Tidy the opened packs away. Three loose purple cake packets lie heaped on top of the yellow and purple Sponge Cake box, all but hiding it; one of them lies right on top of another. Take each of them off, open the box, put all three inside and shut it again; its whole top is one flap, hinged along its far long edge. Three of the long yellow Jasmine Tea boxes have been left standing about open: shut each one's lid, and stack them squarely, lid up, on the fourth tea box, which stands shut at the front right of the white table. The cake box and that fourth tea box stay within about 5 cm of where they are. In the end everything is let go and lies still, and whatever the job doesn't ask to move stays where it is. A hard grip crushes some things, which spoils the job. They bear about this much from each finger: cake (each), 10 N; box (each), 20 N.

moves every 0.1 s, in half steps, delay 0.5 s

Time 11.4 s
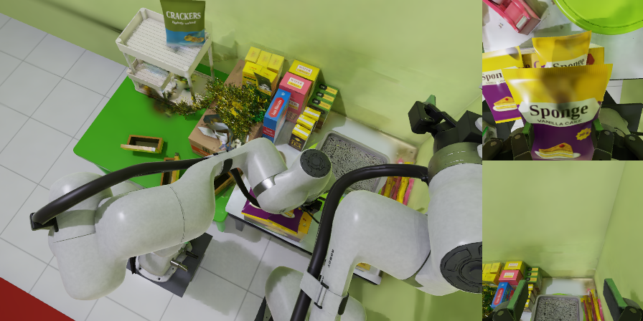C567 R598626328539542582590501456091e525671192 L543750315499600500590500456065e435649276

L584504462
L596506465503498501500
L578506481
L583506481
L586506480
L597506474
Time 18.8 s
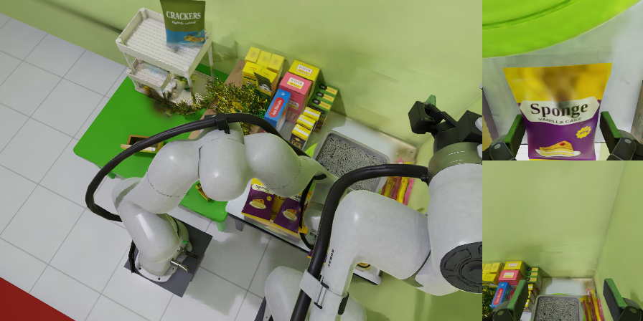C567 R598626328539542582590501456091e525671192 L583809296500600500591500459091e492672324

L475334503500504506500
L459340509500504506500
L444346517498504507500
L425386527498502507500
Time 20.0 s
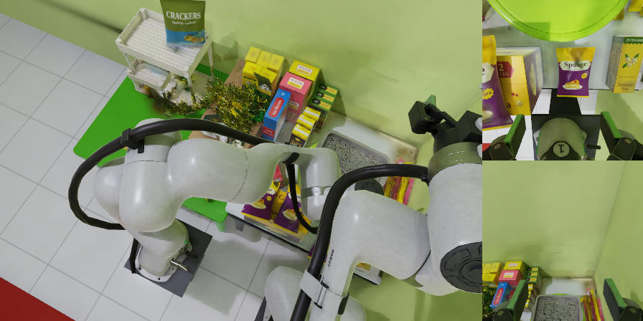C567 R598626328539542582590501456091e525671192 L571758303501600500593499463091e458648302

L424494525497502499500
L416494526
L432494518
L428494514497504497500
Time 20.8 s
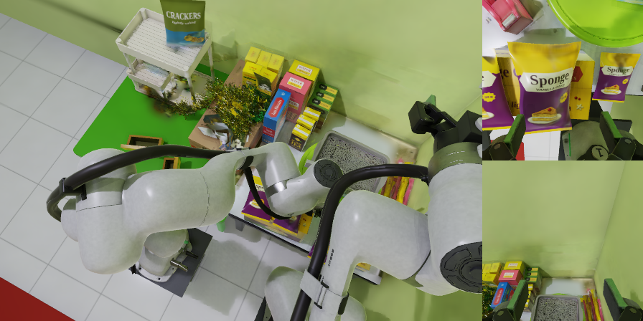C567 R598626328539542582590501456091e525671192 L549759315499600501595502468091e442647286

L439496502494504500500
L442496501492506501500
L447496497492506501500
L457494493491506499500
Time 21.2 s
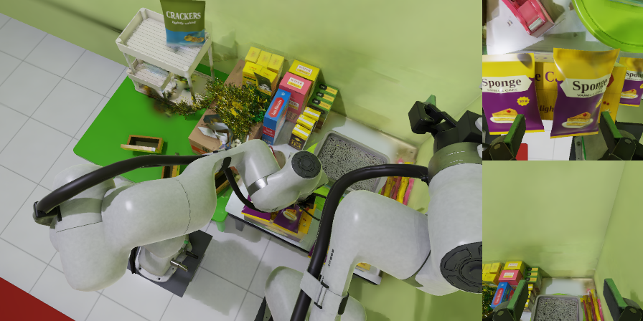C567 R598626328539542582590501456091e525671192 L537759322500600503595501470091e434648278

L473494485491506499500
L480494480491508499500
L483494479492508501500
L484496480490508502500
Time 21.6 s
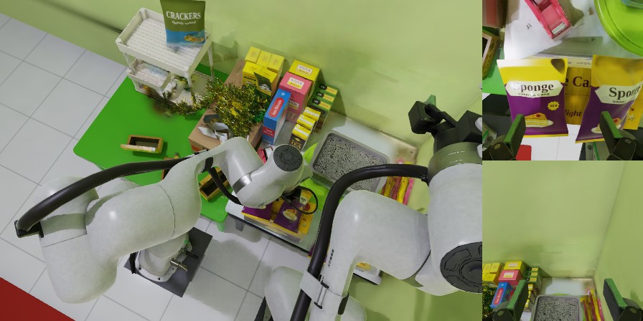C567 R598626328539542582590501456091e525671192 L529760326500600503596501471091e429650274

L486496480490508502500
L487496482490508502500
L487496482490508502500
L488494481490508502500
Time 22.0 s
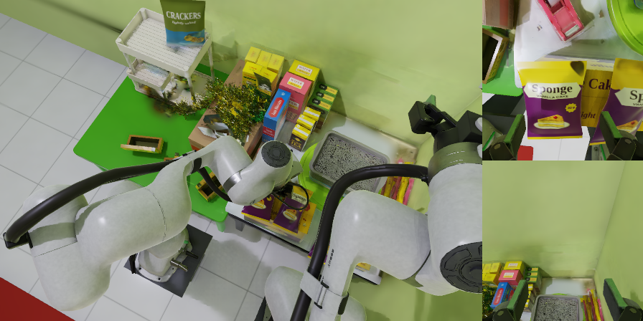C567 R598626328539542582590501456091e525671192 L523760328500600504596501472091e425651271

L493494477490508502500
L499494475492508501500
L503494473492508501500
L505494473489508500500
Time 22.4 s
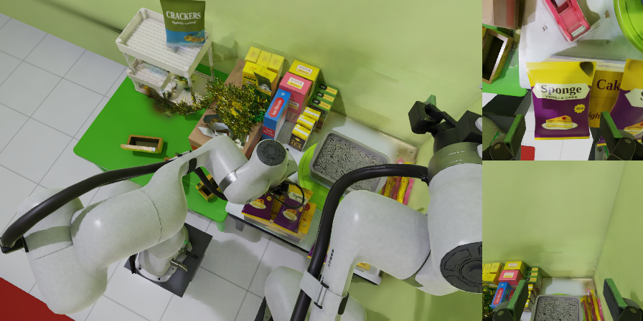C567 R598626328539542582590501456091e525671192 L520760330500600504596501473091e423652269

L506496472489508500500
L506496472490508502500
L507496478492506501500
L507494485494504500500
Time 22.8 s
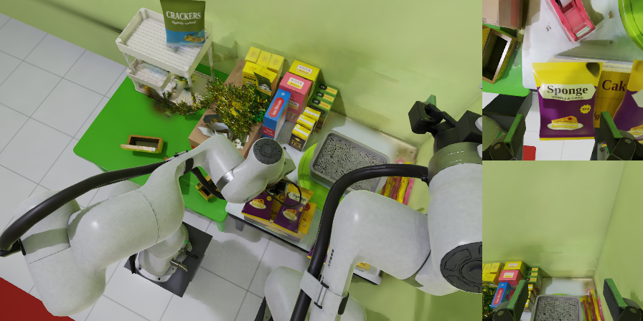C567 R598626328539542582590501456091e525671192 L519760330500600504596501473091e422652269

L508492493
L507494497
L504496500
hold
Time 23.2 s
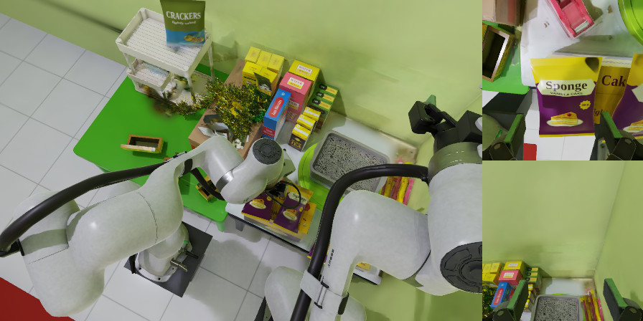C567 R598626328539542582590501456091e525671192 L518760328500600502596501471091e421653269

hold
hold
hold
hold
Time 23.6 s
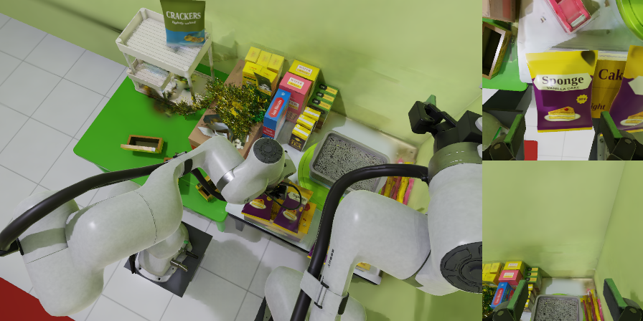C567 R598626328539542582590501456091e525671192 L519759327500600500595500469091e421652269

hold
hold
hold
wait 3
L501518504
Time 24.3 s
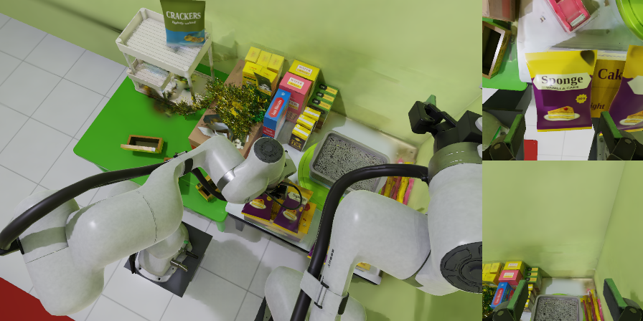C567 R598626328539542582590501456091e525671192 L519759326500600499595500469091e422652269

L501536504
L503554503
L504566505
L501566504
L500560504
L500548504
L500536504
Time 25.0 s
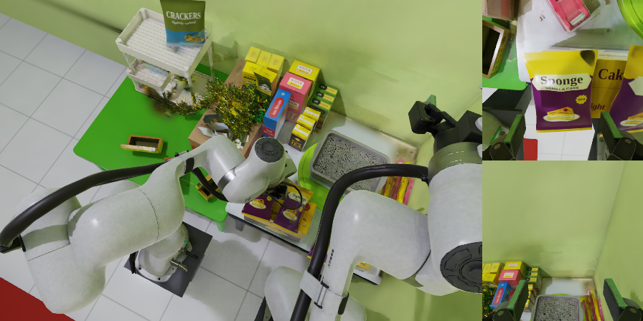C567 R598626328539542582590501456091e525671192 L519761326499600498595500469091e423652270

L500526504506498498500
L498518505506498498500
L498512505506498498481
L496510506506498498481
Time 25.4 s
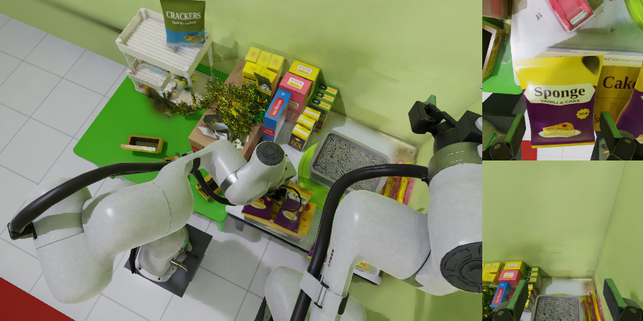C567 R598626328539542582590501456091e525671192 L520769326499600497595500469091e427649275

L498510505507498497485
L498510505507498497495
L495510504506498498500
L494506502
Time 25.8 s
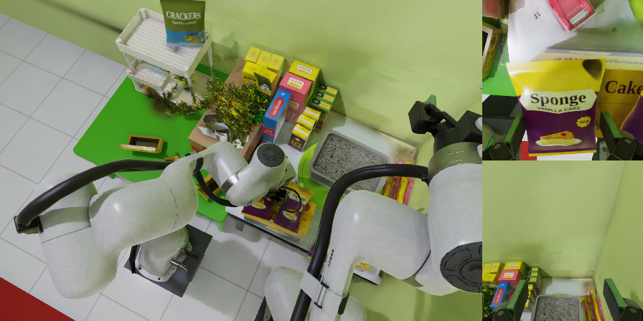C567 R598626328539542582590501456091e525671192 L520771326499600497595500469089e429649276

L494504502
L494500502
L494498502
L496498501
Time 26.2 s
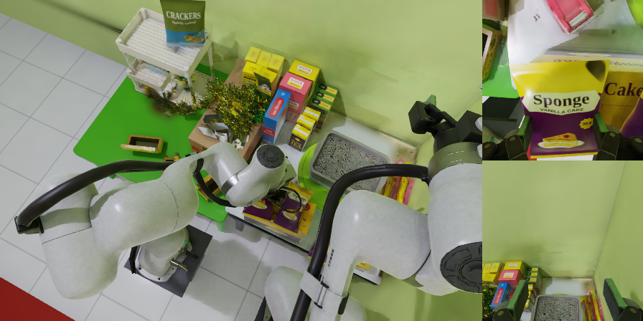C567 R598626328539542582590501456091e525671192 L521772327499600498595500469072e429649276

hold
hold
hold
L502482499
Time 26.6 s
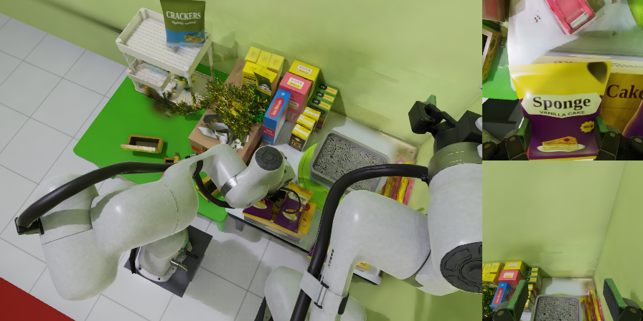C567 R598626328539542582590501456091e525671192 L520773327500600499595500470072e429649275

L502468499
L501450497
L500436496
L501426497
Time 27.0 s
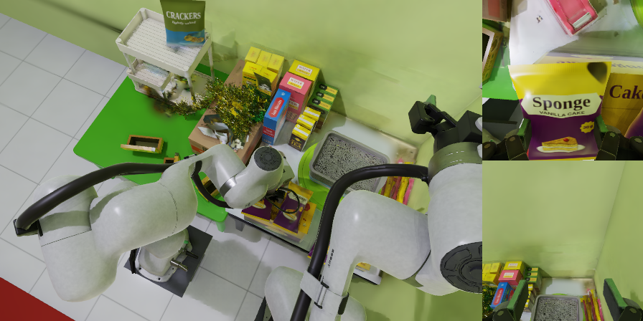C567 R598626328539542582590501456091e525671192 L520773327500600500595500470072e428649275

L503422497
L501422497
L501424497
L499442498
L500462500497504503500
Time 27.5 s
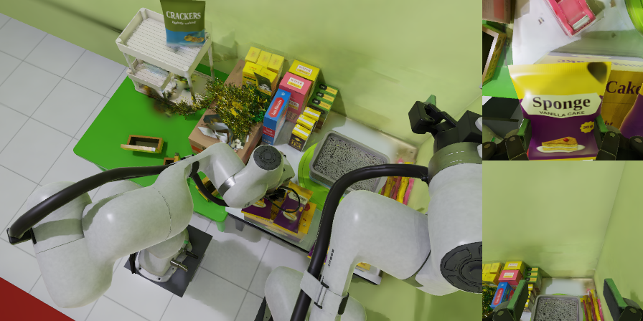C567 R598626328539542582590501456091e525671192 L520767327500600501596500471072e425651271

L498478501498504505500
L496486501498504505500
L499488503498504505500
L499488503498504505500
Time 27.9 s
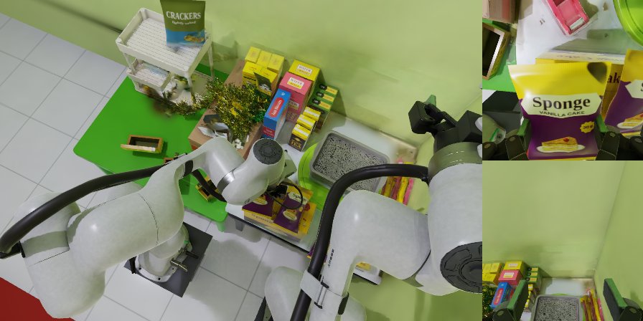C567 R598626328539542582590501456091e525671192 L520758327501600501596499471072e422653268

L501488502497504503500
L503492501
hold
L503502497
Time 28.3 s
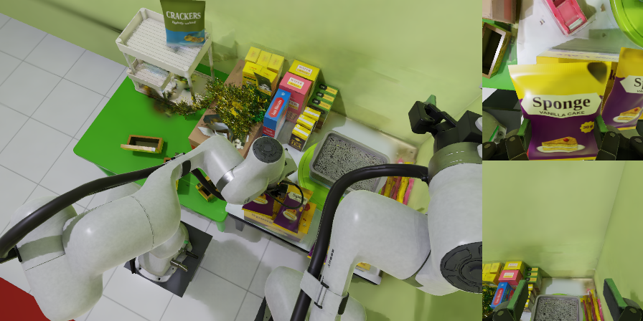C567 R598626328539542582590501456091e525671192 L520756327501600501596499471072e420654267

L503504497
L501504497
hold
hold
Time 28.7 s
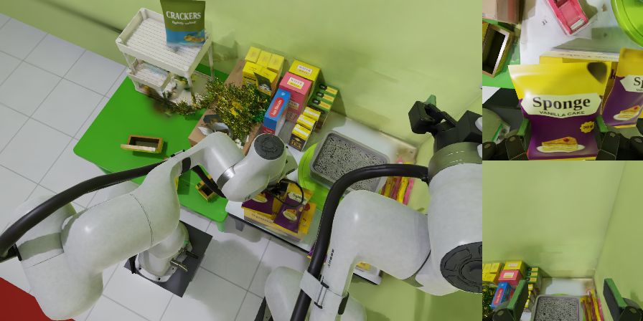C567 R598626328539542582590501456091e525671192 L520754328500600500596500471072e420653267

hold
hold
L518498491
L538498481502502499500
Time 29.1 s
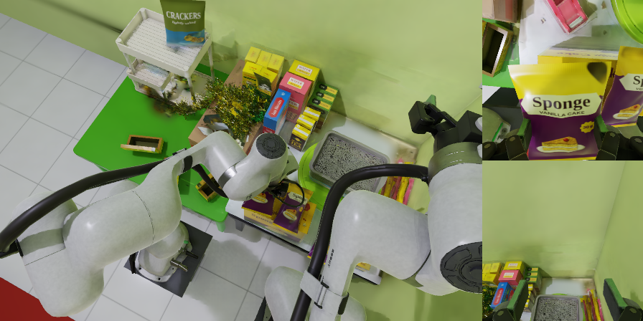C567 R598626328539542582590501456091e525671192 L520755327499600499595500470072e421653269

L563500469
L583504460502502499500
L591506459
L598508458500500500500
L600510460
L603510461500500500500
L580510474
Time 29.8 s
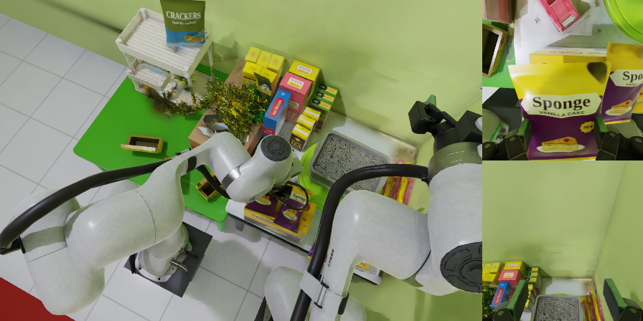C567 R598626328539542582590501456091e525671192 L524754324500600500594500467072e423652270

L581508476
L584508474499498498500
L595506468
L577506473
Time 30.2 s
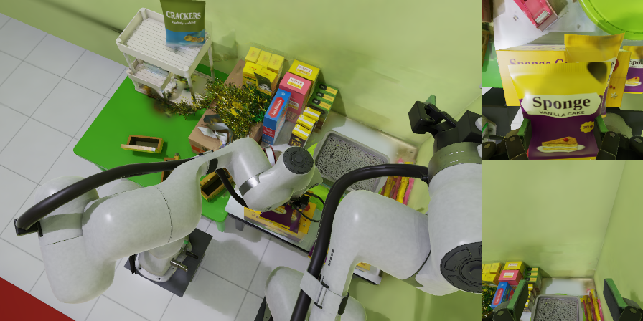C567 R598626328539542582590501456091e525671192 L536754317499600500593501464072e430649275

L580506469499498498500
L586506467
L597506463499498498500
L580506467
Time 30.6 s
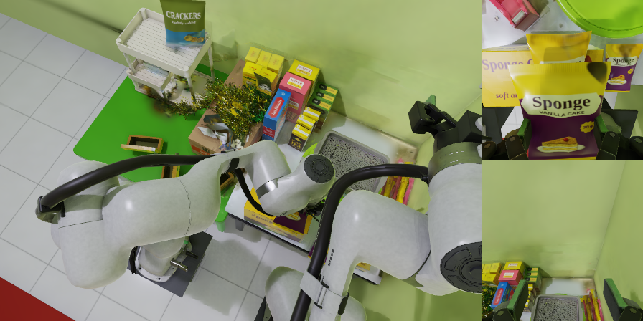C567 R598626328539542582590501456091e525671192 L548754312499600500593501462072e438647282

L583508466
L588508462495498498500
L599508456
L579506461495498498500
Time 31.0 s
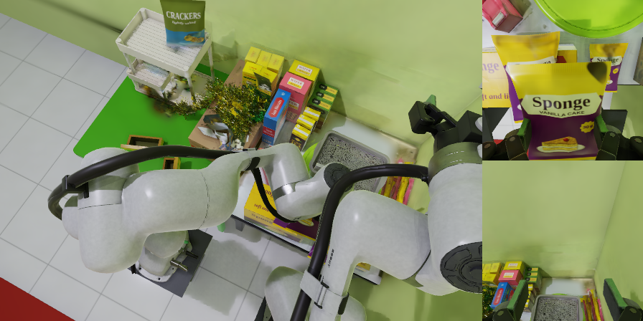C567 R598626328539542582590501456091e525671192 L556754308499600501592502461072e445646288

L574524459493498498500
L570542458494498500500
L570554454
L558572456493498498500
